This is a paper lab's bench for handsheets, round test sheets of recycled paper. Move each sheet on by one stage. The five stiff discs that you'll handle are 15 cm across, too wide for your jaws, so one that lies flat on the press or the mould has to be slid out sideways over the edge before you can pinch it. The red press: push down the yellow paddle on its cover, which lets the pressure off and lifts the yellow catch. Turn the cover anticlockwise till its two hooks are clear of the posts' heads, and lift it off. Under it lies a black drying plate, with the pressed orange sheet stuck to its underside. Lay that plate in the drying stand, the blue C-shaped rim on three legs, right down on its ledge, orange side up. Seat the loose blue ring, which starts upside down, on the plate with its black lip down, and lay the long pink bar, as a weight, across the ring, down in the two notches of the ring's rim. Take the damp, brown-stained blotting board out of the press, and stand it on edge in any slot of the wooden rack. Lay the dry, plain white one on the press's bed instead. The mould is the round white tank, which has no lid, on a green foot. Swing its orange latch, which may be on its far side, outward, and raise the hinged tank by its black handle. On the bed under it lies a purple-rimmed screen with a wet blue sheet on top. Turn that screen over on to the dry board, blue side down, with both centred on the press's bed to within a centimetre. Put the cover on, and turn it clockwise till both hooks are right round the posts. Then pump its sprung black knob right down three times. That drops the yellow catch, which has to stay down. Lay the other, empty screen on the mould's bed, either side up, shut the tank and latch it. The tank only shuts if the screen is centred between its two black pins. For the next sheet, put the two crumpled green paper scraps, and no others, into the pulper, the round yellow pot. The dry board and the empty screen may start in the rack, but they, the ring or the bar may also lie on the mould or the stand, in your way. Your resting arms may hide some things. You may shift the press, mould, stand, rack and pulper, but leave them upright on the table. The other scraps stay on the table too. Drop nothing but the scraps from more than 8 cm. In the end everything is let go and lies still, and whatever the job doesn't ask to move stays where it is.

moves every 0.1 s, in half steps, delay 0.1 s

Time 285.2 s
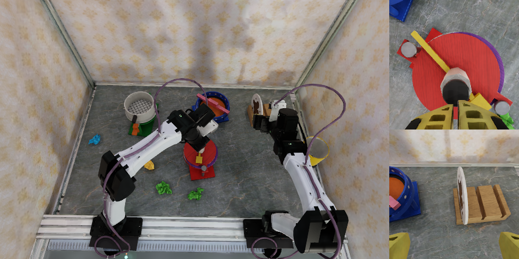C560 R578693377500553585600500500072 L510708351522596519568499427000

L465596471475500527500
L463596470473500529500
L458604466471500533500
L458604466471500533500
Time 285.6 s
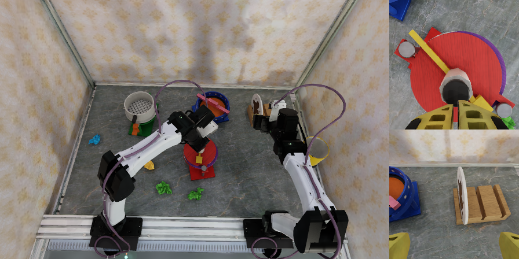C560 R578693377500553585600500500072 L510709351522596520568499427000

L458604466471500533500
L478562482482500520500
L496524498491502509500
L507490507498502502500
L518452516505502493500
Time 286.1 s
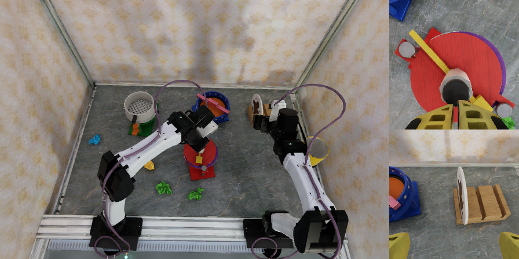C560 R578693377500553585600500500072 L510709351523595520568499427000

L514456515
L505476508
L496502500493500507500
L496516498491500509500
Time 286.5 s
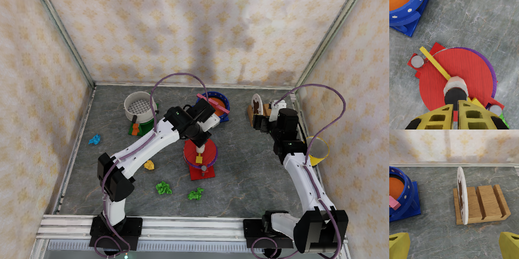C560 R578693377500553585600500500072 L513699353528593525568499427000

L496520500493500509500
L498518502493500507500
L500514504494500505500
L500514504494500505500
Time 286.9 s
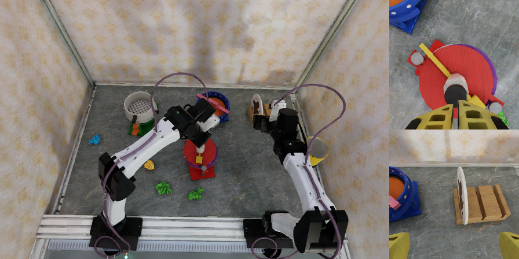C560 R578693377500553585600500500072 L512700353526594523568499427000

L500514502496502504500
L500510498
hold
hold
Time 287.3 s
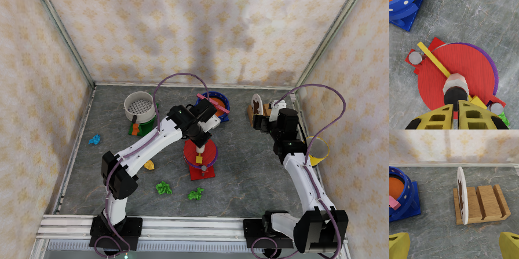C560 R578693377500553585600500500072 L512702353524595522568499427000

hold
hold
R480496484493488495500 L493484493
R458494468487476489500 L484470486
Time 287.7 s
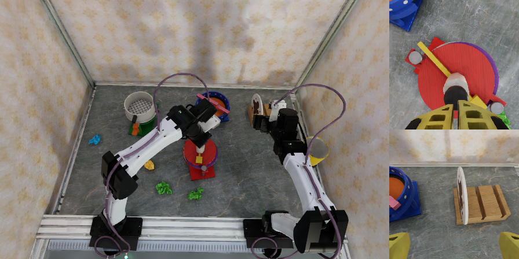C560 R578693377500553585600500500072 L512702353524595521567499426000

R429500439476456478500 L446460485505492493500
R403500416469438473500 L410454489511484489500
R391510399466428467500 L380456510520472480500
R390528389462424464500 L376450541533464468500
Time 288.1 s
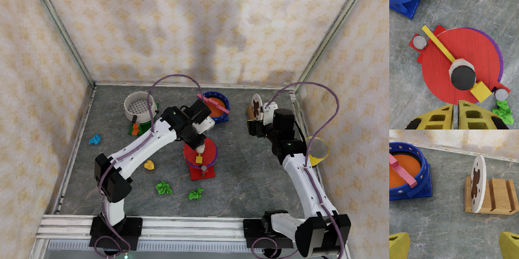C560 R569693370491562578598491519072 L503701350522595521570500429000

R396544384462422462500 L386460564543460465500
R399548384462422460500 L395472573545460465500
R405546383464422460500 L400474579549460467500
R408544385468422459500 L398468583551460469500
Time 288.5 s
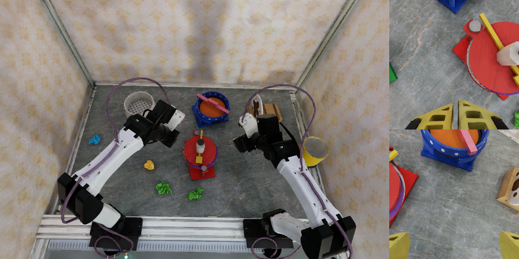C560 R552699355476577560580481556072 L481699356526589538583499445000

R412550390467422457500 L398460583555462470500
R418558392467424455500 L396456583558462474500
R423560395469426453500 L396456581560464478500
R429558395473426453500 L396454579560464480500
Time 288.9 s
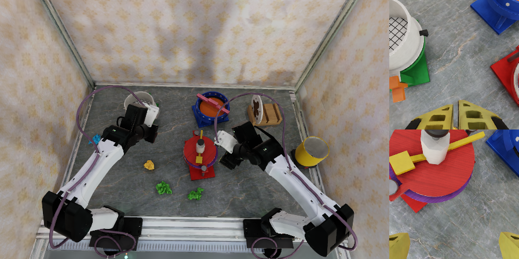C560 R534705339470588537546479586072 L461700366522578559594499465000

R433556398477426452500 L411452572557470484500
R436556402479426452500 L428446562553476486500
R438558404479426452500 L462444544543488489500
R440562404481424452500 L487446528535494492500
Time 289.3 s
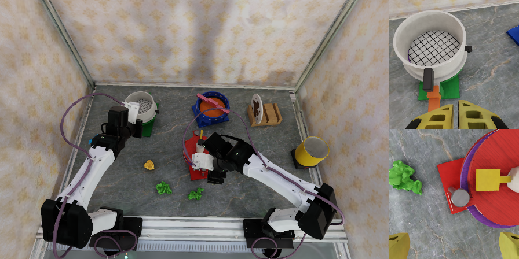C560 R519713323477596517504484599072 L446701375514566574598499482000

R448572409483428453500 L502450516528500495500
R455582414483432455500 L503460508522500496500
R484576443488454465500 L500466504520500496500
R505568467493472475500 L502468502518500496500
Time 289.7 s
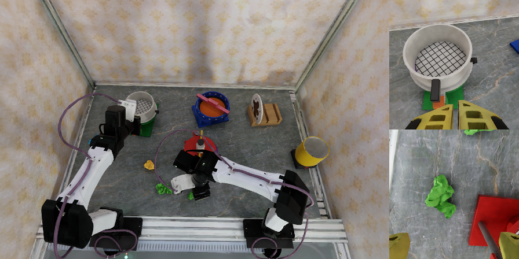C560 R505724310490599504466493594072 L445698377513561578599499484000

R519538486496488484500 L502470504516500496500
R523528492499492486500 L503476506512500497500
R523522492497496486500 L501488506508500497500
R527522491496496484500
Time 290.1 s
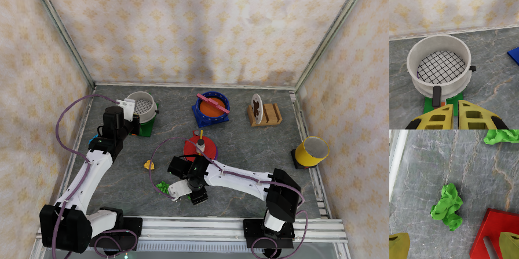C560 R504728308492600502459495591072 L445694378514555582599499484000

R527522489496496484500
R529522489496496484500
R525520491496498484500
R521514494497498488500
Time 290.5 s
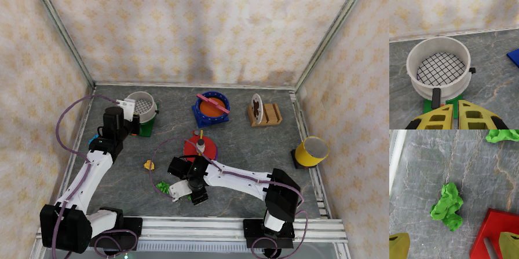C560 R505730308494600502458495591072 L445694378515554583599499483000

R516506494497500490500
R514500495497500494500
R510500495
R506500497
